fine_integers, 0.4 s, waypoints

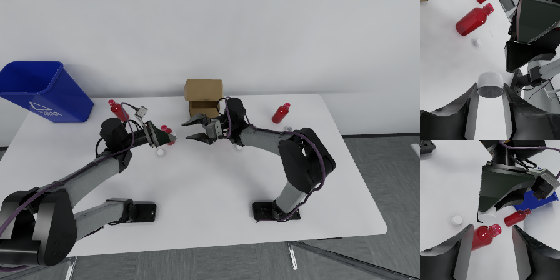R 285 71 222, -36 93 1, 66 25 71, 51. L 278 134 189, 42 -90 -11, -51 -33 79, 30. Camera -1 1 728, 44 -3 -90, -1 -100 3
28517,7082,22196,-3641,-17539,-15138,5085,27846,13420,18948,17370,-1796,8090,2990

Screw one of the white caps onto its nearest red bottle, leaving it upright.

28687,7488,22019,-3895,-17548,-15207,5006,27029,12732,21292,16208,-3443,8611,2368
